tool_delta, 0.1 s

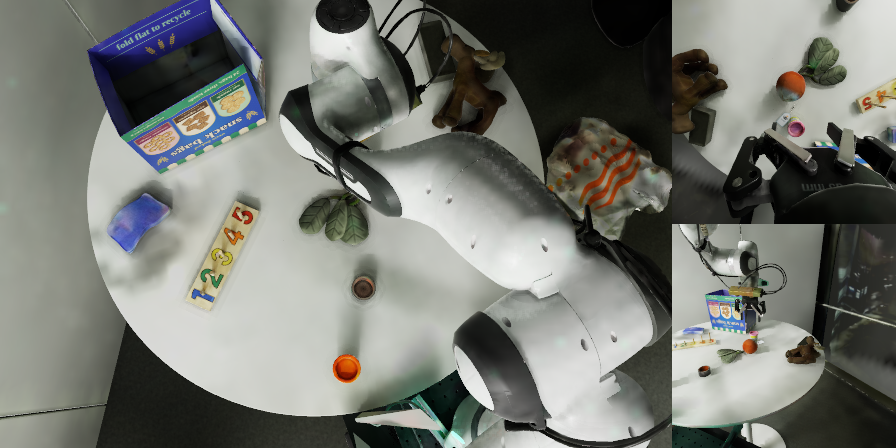R 3 1039 436, -1 100 -2, -83 -1 -56, 87. Camera 1188, 0 97 23, 100 0 0

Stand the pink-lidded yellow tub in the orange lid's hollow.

R447502538502499501500
